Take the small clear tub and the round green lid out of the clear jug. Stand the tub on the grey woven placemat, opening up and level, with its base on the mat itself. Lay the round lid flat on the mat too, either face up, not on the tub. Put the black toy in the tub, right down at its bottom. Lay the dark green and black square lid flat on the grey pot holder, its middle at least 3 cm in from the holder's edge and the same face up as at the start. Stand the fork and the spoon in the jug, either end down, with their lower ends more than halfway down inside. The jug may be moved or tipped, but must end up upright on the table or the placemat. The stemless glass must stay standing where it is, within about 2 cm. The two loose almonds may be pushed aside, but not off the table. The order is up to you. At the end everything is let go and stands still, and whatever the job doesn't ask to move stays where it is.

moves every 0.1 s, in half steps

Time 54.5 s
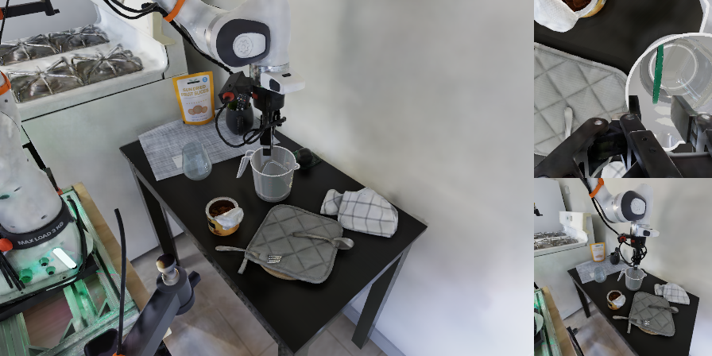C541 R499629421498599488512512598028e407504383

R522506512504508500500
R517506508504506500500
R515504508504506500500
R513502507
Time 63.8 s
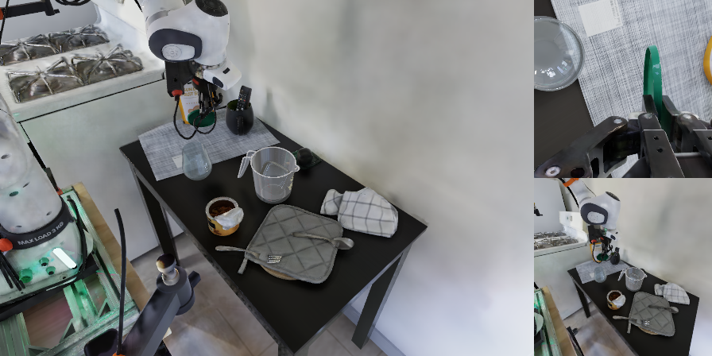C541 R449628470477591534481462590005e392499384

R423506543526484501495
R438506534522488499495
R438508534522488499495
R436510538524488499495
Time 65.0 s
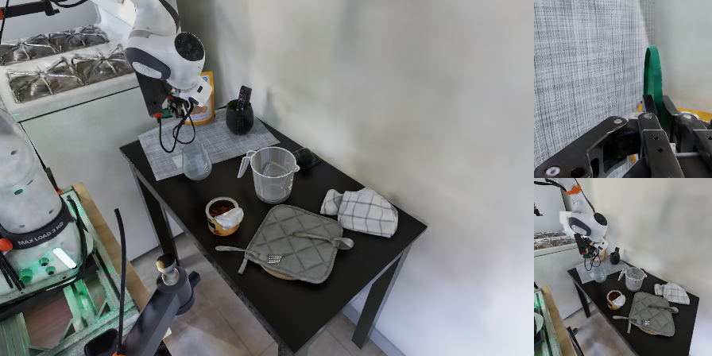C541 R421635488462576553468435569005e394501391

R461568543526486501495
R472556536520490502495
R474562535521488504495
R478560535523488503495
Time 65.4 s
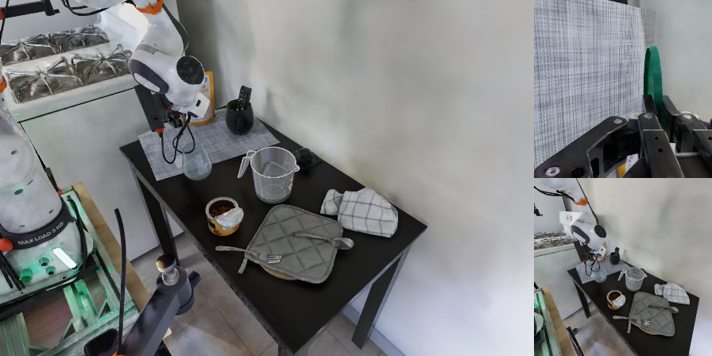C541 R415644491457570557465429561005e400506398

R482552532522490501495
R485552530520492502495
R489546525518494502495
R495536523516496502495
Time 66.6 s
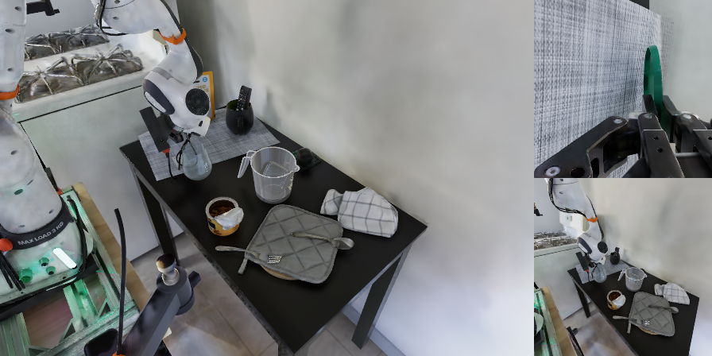C541 R410660496450563560462422550005e411517410

R509510507506504497495
R509506507506504497495
R509500507506504497495
R511498507506504497495
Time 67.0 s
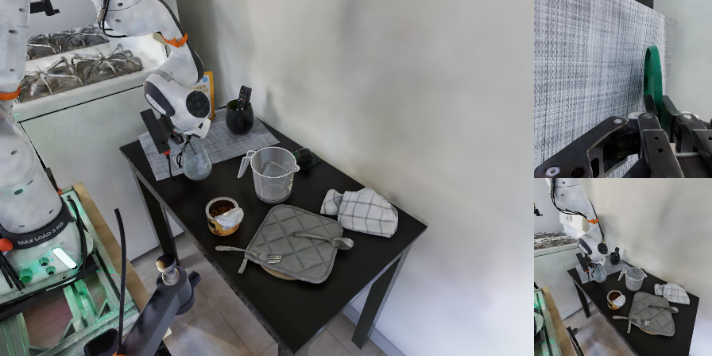C541 R410661496450562560462422550005e412518411

R509498505506504497495
R509498505506504497495
R506498503
R504500502
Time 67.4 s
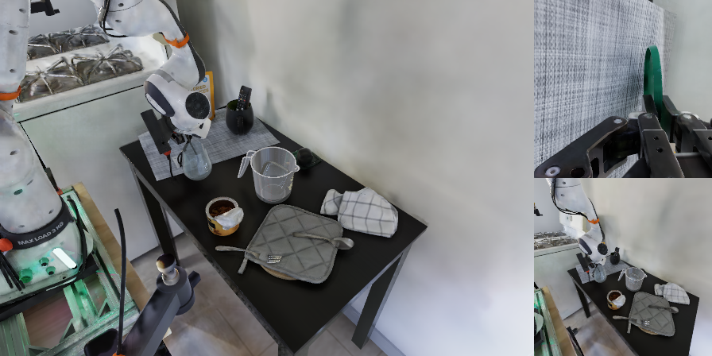C541 R411661497451562562462421549005e413518410

hold
hold
hold
hold
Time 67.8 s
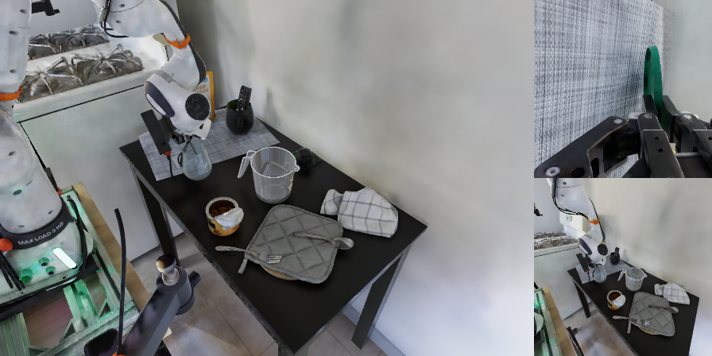C541 R411661497451561563462421548005e413518410

hold
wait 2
R502502496498500500540
R503504494498500500540
R505504491498500500540
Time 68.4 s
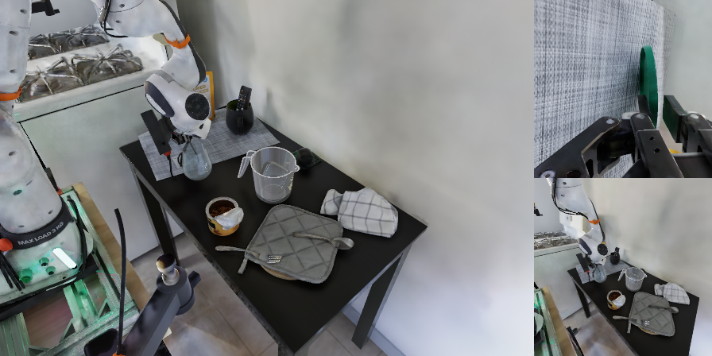C541 R411661497452561563462421548014e413518410

R505506491498500500535
R505506489500500500527
R505504489500500500519
R512488478500498500511
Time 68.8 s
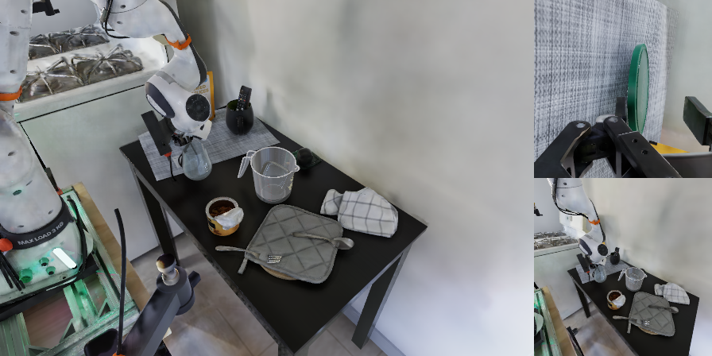C541 R412662496452561563463421549049e414518410

R519472470
R524438461498496496500
R527408453497494494500
R524368449495492491500
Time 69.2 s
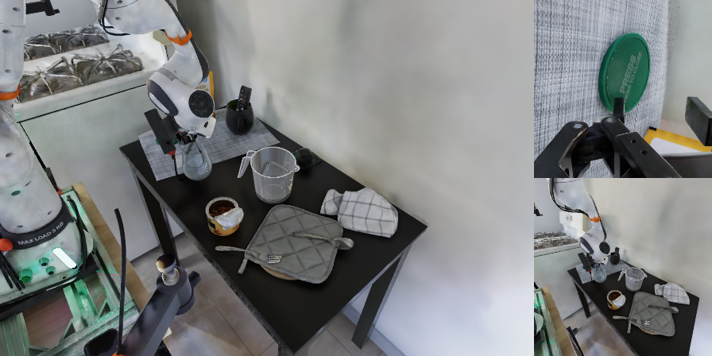C541 R417657494454563562460423549050e412515406

R518340446492490487500
R504368451493490491500
R515372438493490489500
R527382424490488487500
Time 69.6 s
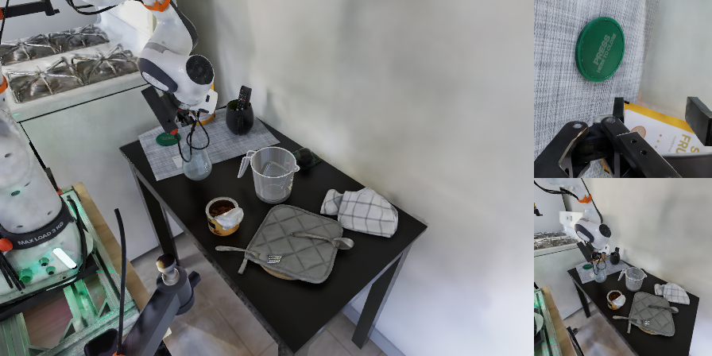C541 R422639490457569559451428548050e400505395

R546410416488488487500
R558432415491490489500
R560454414491490491500
R538474431491492495500
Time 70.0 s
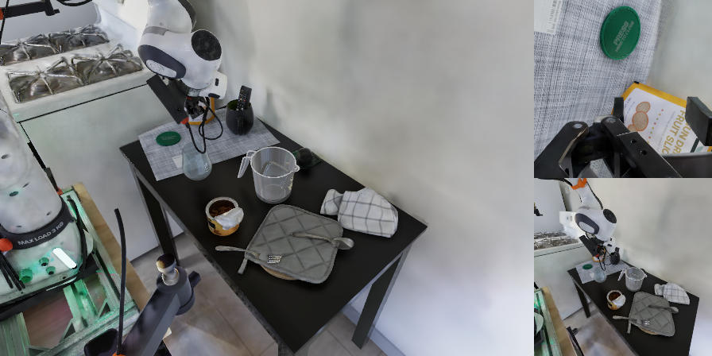C541 R433630480462574555442435548050e394500387

R539486435492492497500
R541492437492492497500
R552494431491492495500
R542490445494492497500
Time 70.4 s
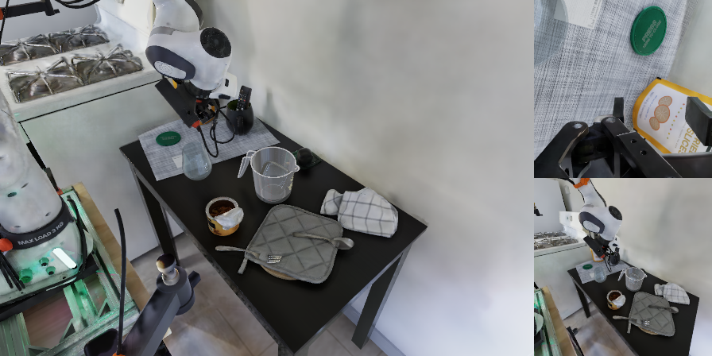C541 R442630472465578552438439550050e395500385

R548488446494490497500
R552488446495488495500
R563488440495488493500
R548490450496490496500
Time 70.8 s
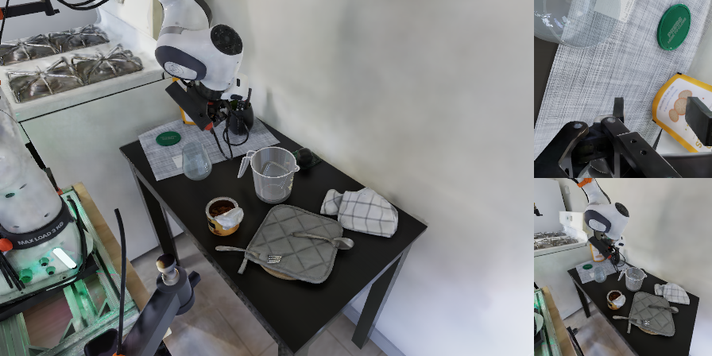C541 R451630465469581549434444550050e396500383

R552492448496490496500
R556496447493488495500
R566498442493486493500
R551500452494488497500
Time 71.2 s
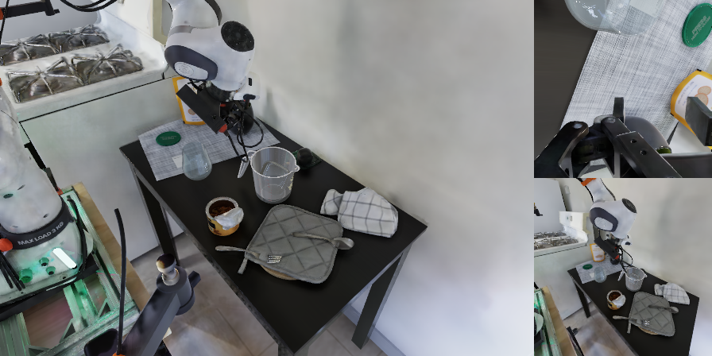C541 R461629459473584547429449549050e398500382

R554500449494488497500
R558502447494488497500
R567502440493488495500
R555502451494490499500
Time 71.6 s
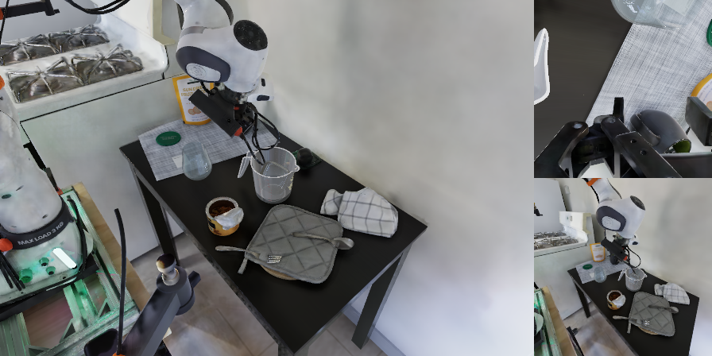C541 R471629452476586545425454548050e401501382

R556504449494488499500
R560506447494488497500
R569508439491486495500
R554508449494488497500
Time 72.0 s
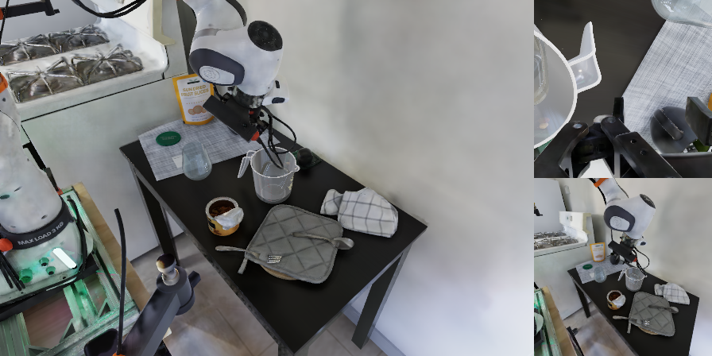C541 R479630446479588542422459547050e404502382

R554514447494488497500
R554522447492488497500
R550524450492490497500
R551528452491490495500
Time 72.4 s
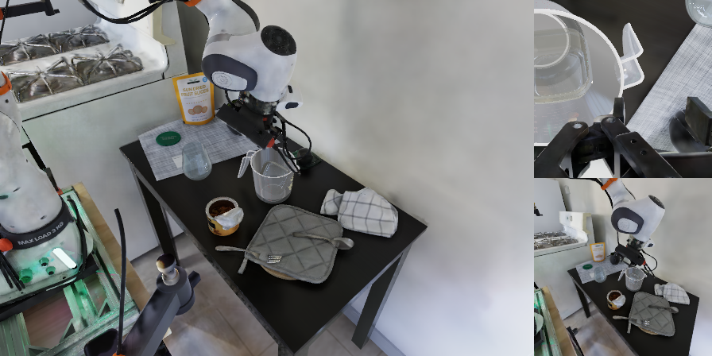C541 R488632439482590540418463545050e408504382

R545528458493490495500
R538526463494492497500
R534524468494492497500
R529522470494494497500
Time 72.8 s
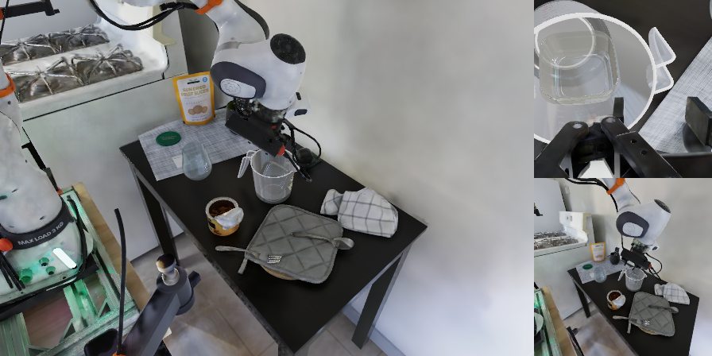C541 R493636435483591539417466543050e412506383

R527520473494494497500
R520516478494494499500
R516514478494494499500
R516514478494494499500
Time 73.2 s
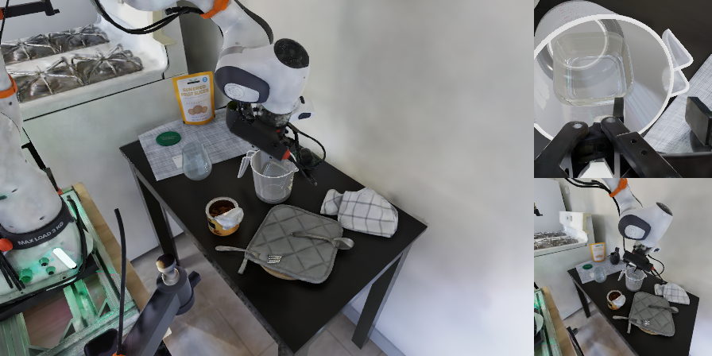C541 R496638434484591538416468543050e414507384

R515514476494496499500
R515514476494496499500
R515514476494496499500
R514510478494496499500
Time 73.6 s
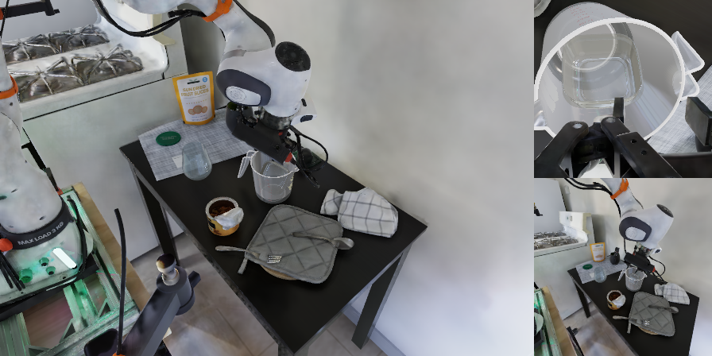C541 R497639433485592537415469543050e415508384

R510508481494496501500
R506504483494496501500
R506504485494496501500
R504502485496496500500
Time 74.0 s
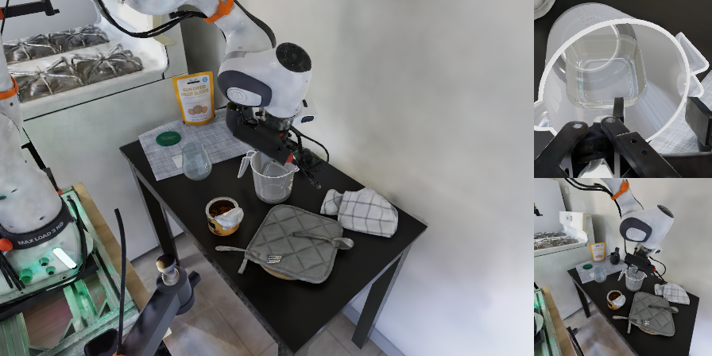C541 R498640432486592537415469543050e416508384

R504504485496496500500
R503502488
R501502492
hold
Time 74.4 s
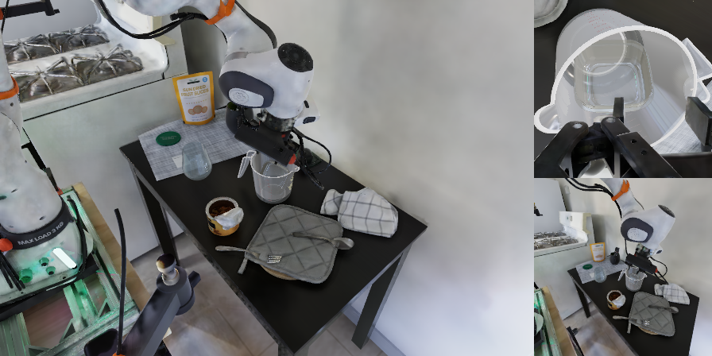C541 R499640430486593535414471542050e416508384

hold
R496498502
R494498503
R496498502
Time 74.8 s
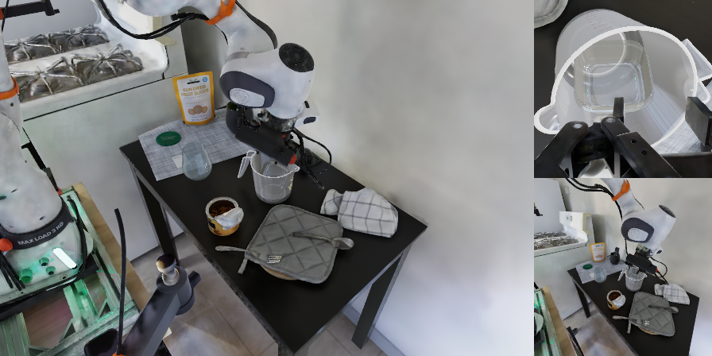C541 R499640430485592535414470542050e416508384

R496498500
hold
hold
hold
hold
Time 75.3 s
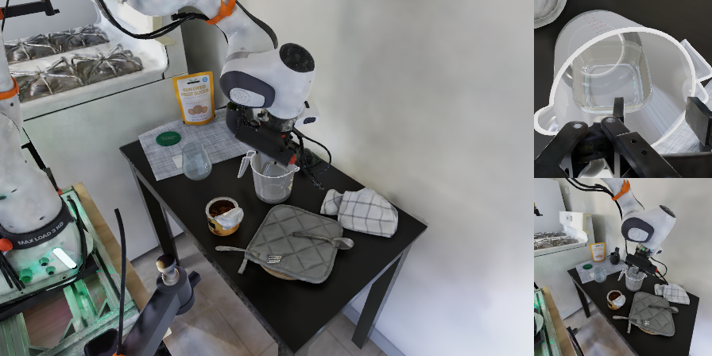C541 R498640430485592535414470542050e416508384

R497510506500498502470
R495520509500496502470
R495530513500494502472
R496538515502492504481
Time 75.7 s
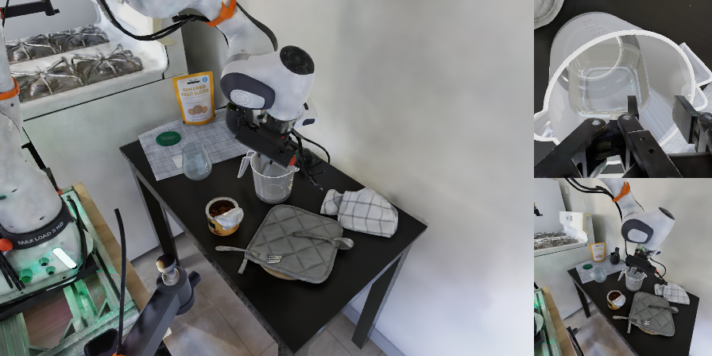C541 R497642431483592535414469540026e417509385

R496540519502492504490
R498542520504494504500
R499540524504494504500
R499538526504494504500
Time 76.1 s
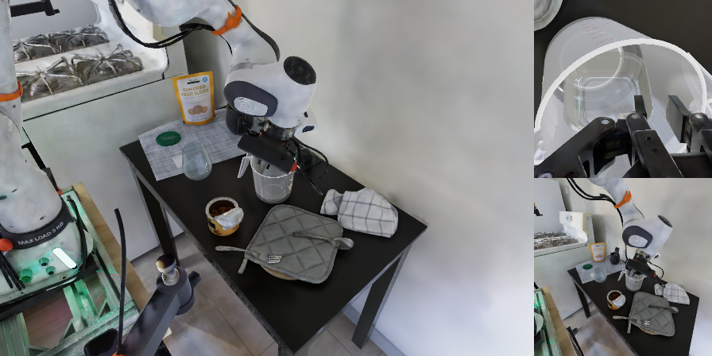C541 R496647432480592533413468537020e421511386

R499534526506496503500
R499530524506498501500
R499526522506500501500
R501522522506502499500
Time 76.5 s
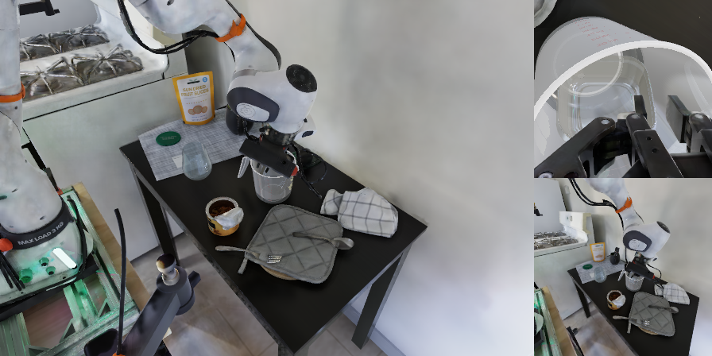C541 R495652433477592533412466534020e424514388

R503520522506504499500
R503520522506504499500
R504520520506504497500
R504520520504504498500
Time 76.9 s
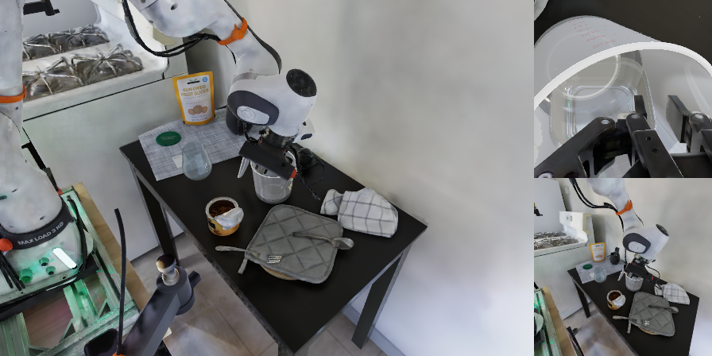C541 R494654435476591533412465533020e425515389

R506516517504504496500
R510512515504504496500
R510508513504506496500
R510508513504506496500
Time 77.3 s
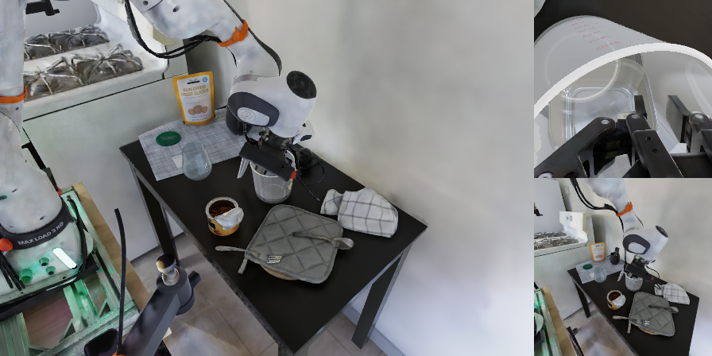C541 R494655435475591533413464533020e425516389

R510506513504506496500
R510506513504506496500
R507506509504504496500
R505506505
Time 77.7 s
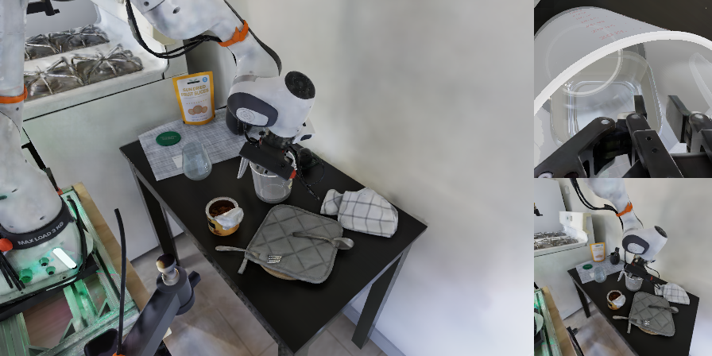C541 R495656437478591535413465534020e426516390

R500504500
hold
R498502496
R498502496
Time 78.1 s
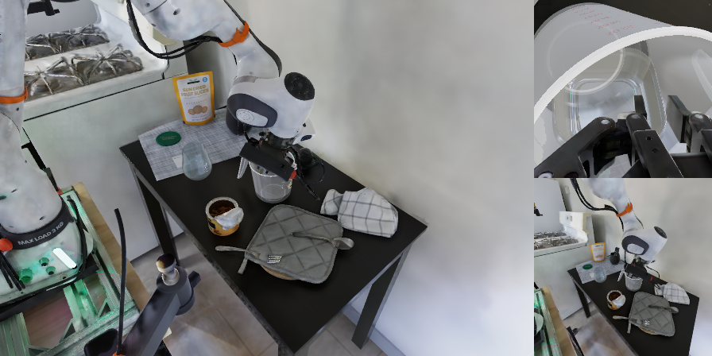C541 R495656437478591535413466534020e426516390

R496502496
R496502496
R496502496
R496500498
R496500498
R496500498
R496500498500500500480
